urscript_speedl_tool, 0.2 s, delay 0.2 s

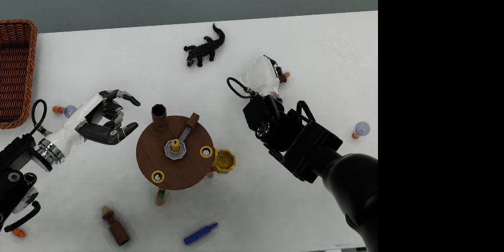R 179 917 465, 10 99 8, -55 -2 84, 24, tips -66 117 168, -74 166 184, -68 118 134, -87 121 123, -107 124 112. L -101 729 317, 98 -19 0, 2 11 99, 37, tips 29 112 189, 31 184 200, 38 127 148, 59 132 142, 80 136 135. Camera 931, 0 93 38, 100 0 0

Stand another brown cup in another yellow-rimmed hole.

speedl(in_tool([-0.006, -0.001, -0.070, 0.00, 0.00, 0.00]), a=5) # right
rq_move(255) # right
set_thumb([0.000, 0.000, 0.000]) # right
set_index([0.000, 0.000, 0.000]) # right
set_middle([0.000, 0.000, 0.000]) # right
set_ring([0.000, 0.000, 0.000]) # right
set_little([0.000, 0.000, 0.000]) # right
speedl(in_tool([0.000, 0.000, 0.000, 0.00, 0.00, 0.00]), a=5) # left
rq_move(136) # left
set_thumb([0.000, 0.000, 0.000]) # left
set_index([0.000, 0.000, 0.000]) # left
set_middle([0.000, 0.000, 0.000]) # left
set_ring([0.000, 0.000, 0.000]) # left
set_little([0.000, 0.000, 0.000]) # left
